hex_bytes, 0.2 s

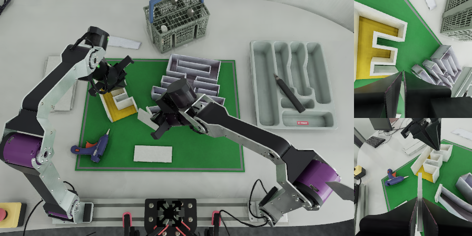R -62 725 270, -67 72 19, 52 27 81, 7. L -170 740 396, 31 93 21, 76 -37 53, 0. Camera 861, 1 94 35, 100 -1 0

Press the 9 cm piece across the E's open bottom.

84B7F885B8757CC71CFFF93D7F981E90E80B7DFFFF
